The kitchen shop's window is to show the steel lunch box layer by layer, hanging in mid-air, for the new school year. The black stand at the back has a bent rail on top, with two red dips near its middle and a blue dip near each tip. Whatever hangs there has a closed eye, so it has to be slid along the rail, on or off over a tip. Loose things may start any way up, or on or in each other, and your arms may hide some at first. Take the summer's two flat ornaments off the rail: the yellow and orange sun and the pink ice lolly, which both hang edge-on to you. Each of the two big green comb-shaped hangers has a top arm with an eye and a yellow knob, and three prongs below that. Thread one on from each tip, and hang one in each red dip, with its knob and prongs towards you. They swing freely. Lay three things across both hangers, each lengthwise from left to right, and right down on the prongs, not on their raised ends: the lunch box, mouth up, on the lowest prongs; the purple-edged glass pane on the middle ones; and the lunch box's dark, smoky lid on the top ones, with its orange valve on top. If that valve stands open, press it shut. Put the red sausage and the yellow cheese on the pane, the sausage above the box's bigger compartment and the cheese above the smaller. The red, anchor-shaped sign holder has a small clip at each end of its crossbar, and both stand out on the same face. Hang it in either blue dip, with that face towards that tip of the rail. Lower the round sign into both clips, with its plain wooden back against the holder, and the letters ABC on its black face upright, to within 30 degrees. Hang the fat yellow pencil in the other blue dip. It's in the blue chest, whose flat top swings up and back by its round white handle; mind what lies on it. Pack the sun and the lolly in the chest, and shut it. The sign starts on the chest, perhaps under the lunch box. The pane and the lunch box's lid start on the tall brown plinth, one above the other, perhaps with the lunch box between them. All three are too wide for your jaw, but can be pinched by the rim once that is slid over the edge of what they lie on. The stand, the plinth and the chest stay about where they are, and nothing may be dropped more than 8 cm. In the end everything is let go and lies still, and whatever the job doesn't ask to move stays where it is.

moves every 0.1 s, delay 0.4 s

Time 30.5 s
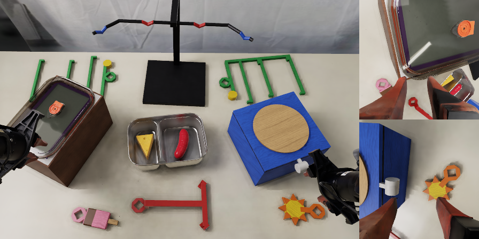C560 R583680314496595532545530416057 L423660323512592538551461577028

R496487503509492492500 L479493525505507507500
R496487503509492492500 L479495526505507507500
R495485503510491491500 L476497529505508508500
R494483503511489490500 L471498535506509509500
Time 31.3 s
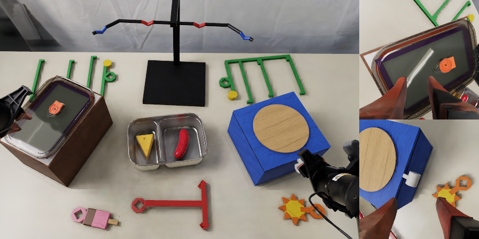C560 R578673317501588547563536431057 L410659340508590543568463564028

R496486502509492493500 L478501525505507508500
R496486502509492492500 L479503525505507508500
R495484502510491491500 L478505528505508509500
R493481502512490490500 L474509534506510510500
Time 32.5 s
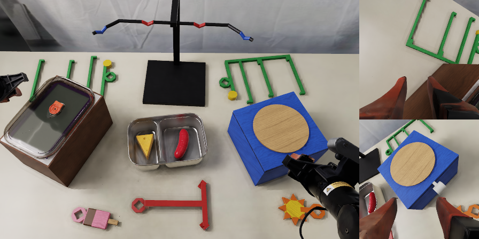C560 R569659319501571571586536464057 L389675368503587549590476536028

R492478497514490490500 L492522533505512510500
R493477496515490489500 L496524533505513510500
R493478495514490489500 L500525532506513509500
R494477495514491489500 L501525532506513509500
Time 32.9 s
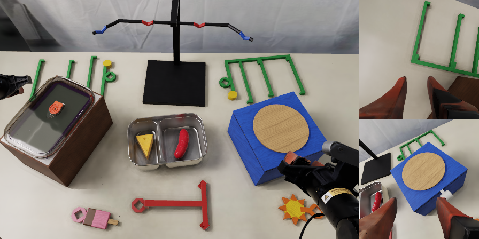C560 R566653319498561579592532478057 L383685378501586551596485524028

R493474492517490488500 L502512523505508507500
R492471489519489487500 L501500514504504504500
R493471487520489487500 L501490509504502502500
R494473486519491488500 L499487507504501502500
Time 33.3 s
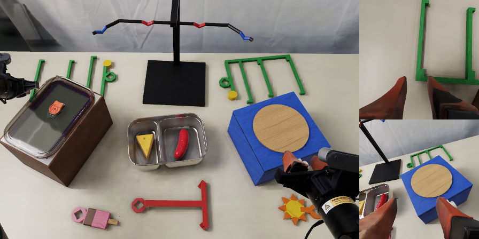C560 R562647318494551586596526492057 L381697387501585553599493510028

R496477488516493490500 L499488506504501502500
R498481488514494491500 L499489506503500502500
R499484489511496492500 L500490505503500501500
R500487490510497494500 L500491503
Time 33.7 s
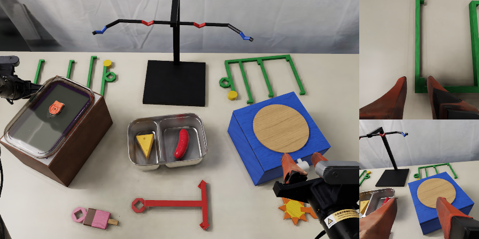C560 R559639315488536592599515507057 L381702390501584554600495504028

R500488491509497494500 L500494502
R501489492509498495500 L501495501
R501489492509498495500 L501496501
R501489492509498495500 L501497500
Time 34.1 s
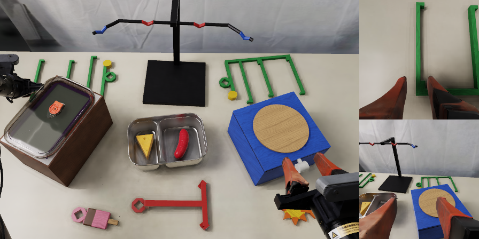C560 R558634311485526595599506514057 L381701391501583555600496504028

R501491493507498496500
R501493495506499497500
R502495497504500498500
R502495498504500499500
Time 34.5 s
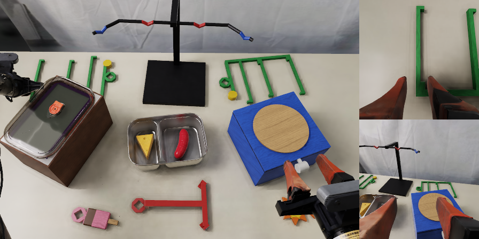C560 R557632309483521596599502517057 L381700392500583556600497504028

R502495498504500499500
R501495498503500499500
R501496498
R501497498
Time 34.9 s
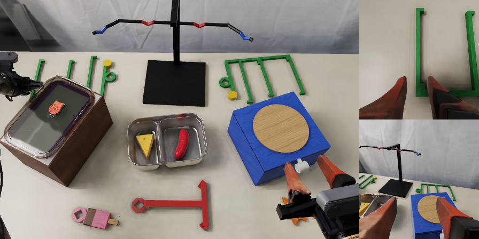C560 R557631309482519597598499518057 L381699392500582557600497504028

R501498499
hold
hold
hold
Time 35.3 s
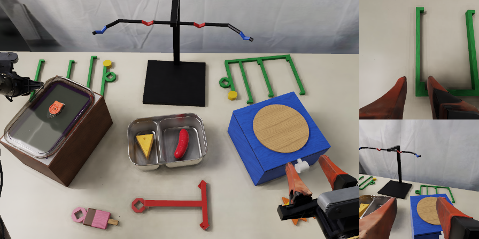C560 R558630308482517597598498518057 L381699392501583556600497504028

hold
hold
hold
hold
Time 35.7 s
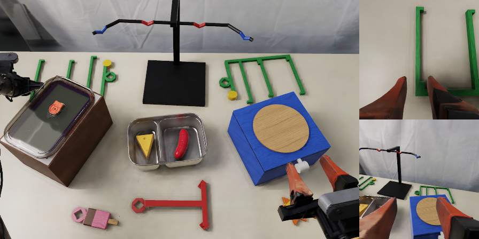C560 R558630308483517597598497518057 L381699392501583556600497504028

hold
hold
L499509506500500501500
L498517511
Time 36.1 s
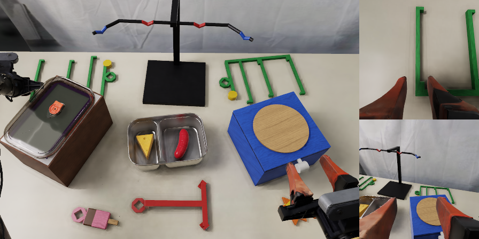C560 R558630308482517597598497518057 L381699392501583556600497504028

L498517511
L499521509
L498521508
L498519509
L498517508
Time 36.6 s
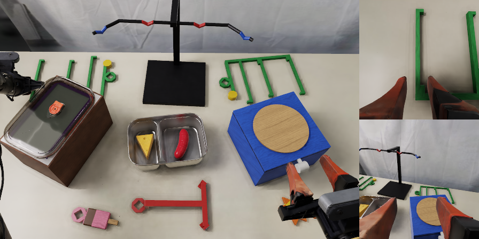C560 R558630308482517597598497518057 L381701394500582557600497504028

L498515507
L498513506
L498512506
L498512506
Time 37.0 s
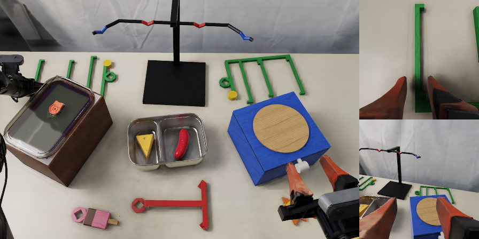C560 R558630308482517597598497518057 L381706396500582557600497503028

L498510504
L498508502
L498507501
L499506500499500501471
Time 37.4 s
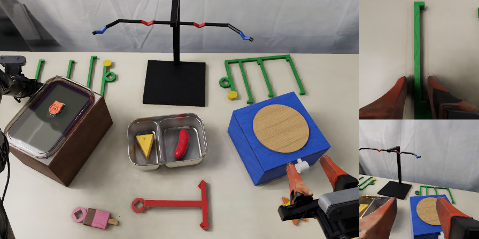C560 R558630308482517597598497518057 L381709398501582557600497503028

L500504500499500500471
L499505500499500500486
L499505499499500500492
L499505499499500500492
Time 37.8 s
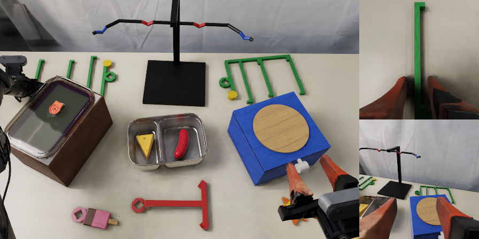C560 R558630308482517597598497518057 L381710399500582557600497503014

L499505499499500500492
L499505499
L499504499
L499504499
L500504499
L500504499
L500504499
L500503499
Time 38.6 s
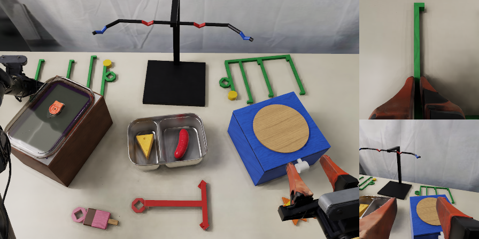C560 R558630308482517597598497518057 L381710399500582557600497503008

L500503499
L500503499
L500503499
L500502499
L500502499
L500502499
L500502499
L500502499
L500502499
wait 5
L498485498
L495469498500499501492
L496460497
L498450499
L498453502504501502492
L498457505505500501492
L500465507506500501492
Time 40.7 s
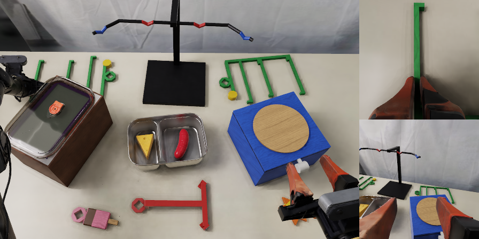C560 R558630308482517597598497518057 L381710398500583555600497504008

L501472508506501500492
L502474509506501500492
L502474508506501501492
L502473508506500500492
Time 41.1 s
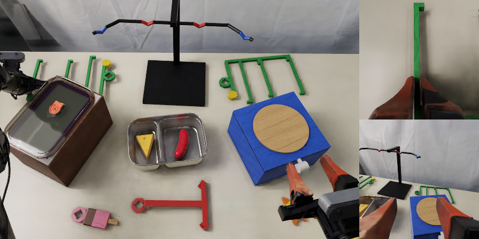C560 R558630308482517597598497518057 L381705397500585553600498503008

L501473508506500500492
L501473508506500500492
L501473508506501501492
L501473508506501501492
L501475508505500500492
L500478507505500500492
L501486504
L501495500
hold
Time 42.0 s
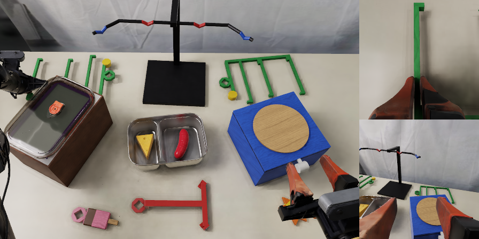C560 R558630308482517597598497518057 L381704397501584554600498503008

L500503499
L500503499
L500503499
L500503499
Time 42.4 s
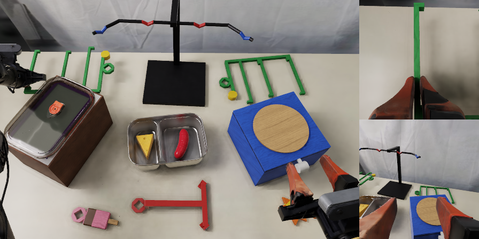C560 R558630308482517597598497518057 L382698399500582558600498502008

L500503499
L500503499
L500502499
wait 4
R498504501497501504487 L504486501503496500492
R496509503493501508487 L509472502505493499492
R495513504490501511493 L511458503508490499492
R496511504492501509500 L509463505508493500492
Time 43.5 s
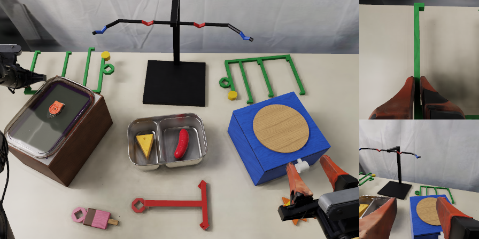C560 R558630308482517597598497518057 L382699399501582557600498502008

R496511504491501509500 L511461506510493500492
R495512505490502510500 L511461505511492499492
R495514505488502512500 L513457505513491498492
R496511504491502510500 L510465505511494499492
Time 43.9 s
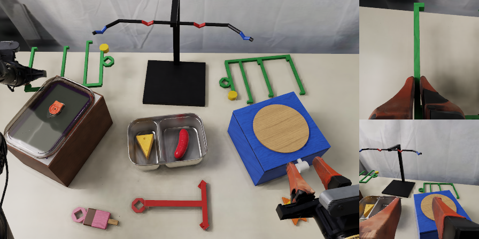C560 R557632308481521596598506518045 L384693398498580560599496509008

R496511503491502510500 L510462505512494499492
R495512503490503511500 L511460504513493498492
R494514504488503513500 L513456504515492497492
R493515504487504514500 L515450504517493497492
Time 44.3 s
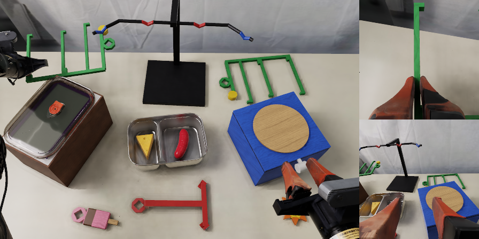C560 R555635309480528594597517516045 L388682399494574567598492517008

R493515503487504514500 L516448502518493497492
R493514503488504513500 L514453501517494497492
R492514502488504513500 L514453499518495497492
R492515502487504514500 L514452498519495496492
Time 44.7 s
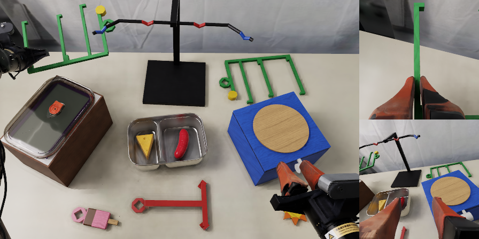C560 R554638310478535591595529511045 L392672400491566575596487523008

R493513502488504512500 L513456497518496497492
R493514502488504512500 L514454495519497497492
R491514501487504513500 L515452492521498498492
R492513501488504512500 L513457492519498498492
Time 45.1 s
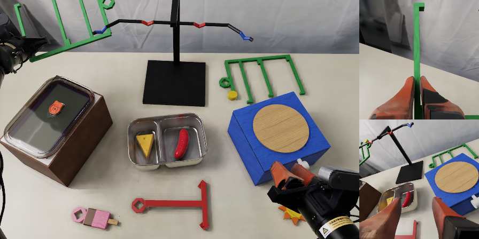C560 R552642311476543587589545502045 L398659400488553584594479527008

R492513501487504513500 L516456490520500499492
R492513500486505514500 L518456486521502501492
R492511500488504513500 L517461487519503502492
R491512500487505513500 L522463485519506504492
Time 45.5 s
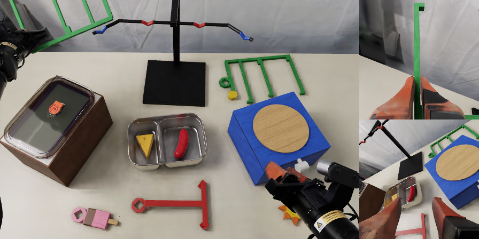C560 R550646311474551582583556492045 L402648398486537592592471526008

R491514500486506514500 L527465483519509507492
R493511500488505512500 L523472486515508507492
R492512499487506513500 L528476486514510509492
R490512499486506514500 L533479485514512511492
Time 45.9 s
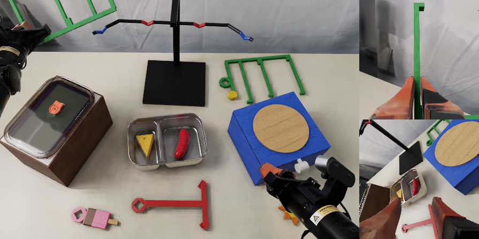C560 R547649311470557576574565481045 L407639394487520597592467520008

R489514499483508516500 L540483484513515514492
R488514499482509518500 L545486484513517516492
R489514499482509518500 L546490484511518517492
R489514498482510518500 L547494484510519517492
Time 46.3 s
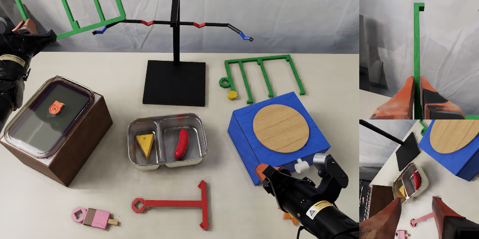C560 R545653311467563570563570467045 L413633389494506600596473507008

R489513498481510518500 L547497484508519517492
R489513497481510517500 L547499484508519517492
R489513497481510517500 L548502483507519517492
R489512497481510517500 L548503482507519517492
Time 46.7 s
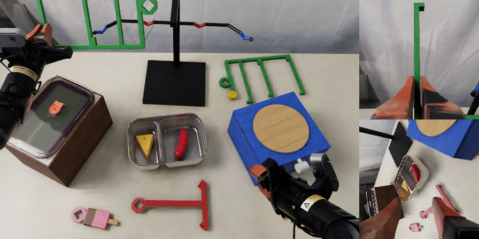C560 R542657311461568562546573449045 L425631385512496599599490488008

R489512497481510517500 L547505481507520516492
R489512497481510517500 L546507480506520516492
R489512496480511517500 L546509479506520516492
R489512495480511517500 L545511478506520516492
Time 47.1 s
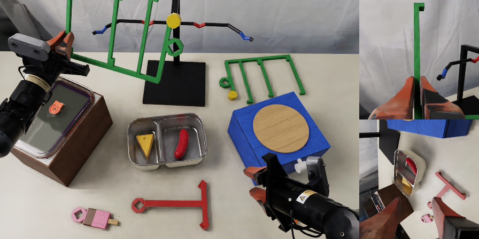C560 R539661310454572552524567429045 L439633381534495594593513466008

R489513495479511517500 L544512477506520516492
R489513494479511517500 L543513477506520515492
R489512494479511517500 L541515476505520515492
R490511494479511517500 L540518475505520515492
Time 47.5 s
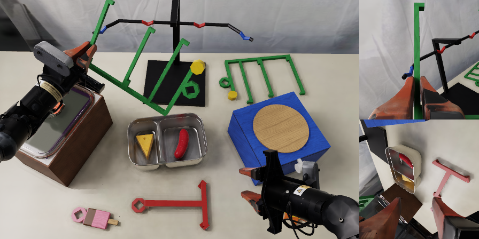C560 R536663310448572545507557418045 L451635376552497586582529451008

R490511494479511517500 L539520474504520515492
R490510494479511517500 L537522474504520515492
R490509494479511517500 L535524474504520515492
R490508495480510516500 L532523475504519514492
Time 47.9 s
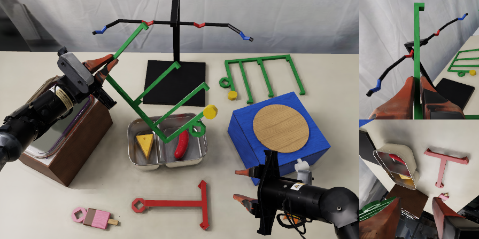C560 R534666310440571537486537408045 L464638369570503571561548437008

R492507495484507512500 L524517482503515509492
R493506495486507510500 L520513484502513508492
R494506495487506510500 L517512486502512507492
R495506495487506510500 L516511487502511507492
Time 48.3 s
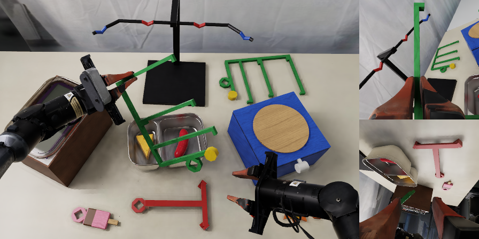C560 R532669309433567532473517405045 L474643363581512558541559431008

R495505495488505509500 L515510488502510505492
R496504496491504507500 L511508492501507504492
R494504496488506510500 L507505496500504502492
R493505495484509513500 L505504499
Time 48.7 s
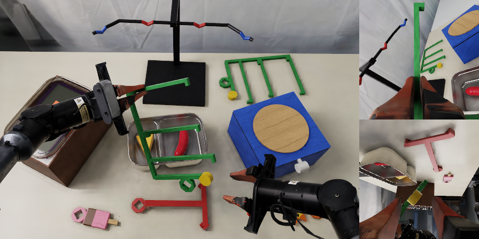C560 R530670309429564528464501407045 L480647357587519546523566428008

R492506494480511516500 L504503500
R492505495478511517500 L503503500
R492504495478511517500 L503503501
R492503495479511517500 L502502501
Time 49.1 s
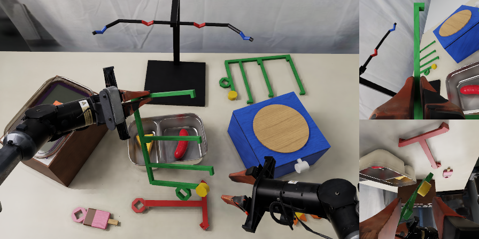C560 R529671308426562527461493408045 L482648355588521542518568428008

R492503495479512517500 L502501500
R493503496479512518500
R495502497484508513500
R496500497490504509500
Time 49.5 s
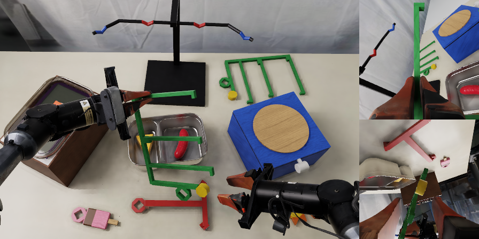C560 R527673307420555524453466419045 L483649356589521541517567428008

R497500497494502505500
R497500496496501504500
R498500496496501504500
R498500496496501504500
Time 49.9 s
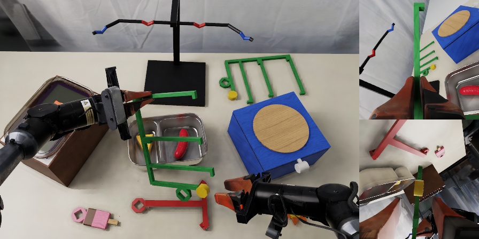C560 R526675307416549523451448430045 L483649356589521541517567428008

R498500497497501503500
hold
hold
hold
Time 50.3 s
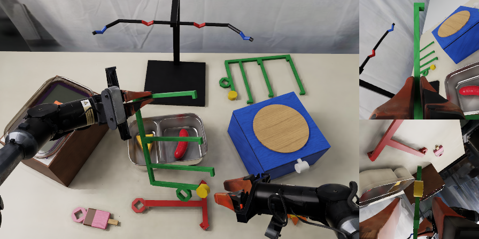C560 R525675306415547522452445432045 L483649355589521541517567428008

hold
hold
R494505502
R489509505501500499500
